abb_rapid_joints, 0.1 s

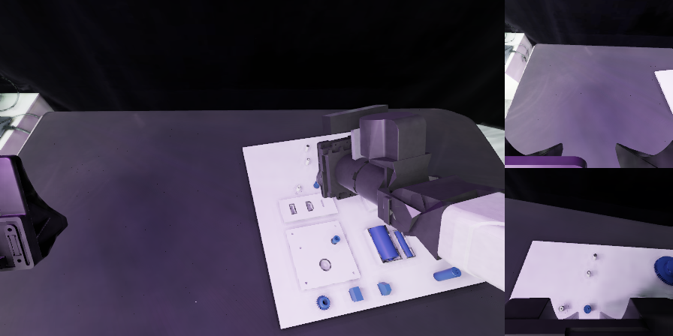R joints 10 103 65 -3 0 -1, 457 -170 61, 74 13 -66, 18 -98 1, 28. L joints 1 71 71 -42 -1 1, 332 256 214, 74 2 -68, 1 -100 -2, 73. Camera 215 6 491, 55 -5 -84, -8 -100 1
T_ROB_R: MoveAbsJ [10.2,103.3,64.7,-2.8,-0.1,-0.7], vmax, fine, tool0;
T_ROB_R: g_MoveTo 28.4;
T_ROB_L: MoveAbsJ [0.5,71.4,70.9,-41.8,-0.8,0.8], vmax, fine, tool0;
T_ROB_L: g_MoveTo 73.3;

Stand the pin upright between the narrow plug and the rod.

T_ROB_R: MoveAbsJ [10.4,104.8,64.4,1.2,-0.3,-0.2], vmax, fine, tool0;
T_ROB_R: g_MoveTo 28.1;
T_ROB_L: g_MoveTo 73.9;
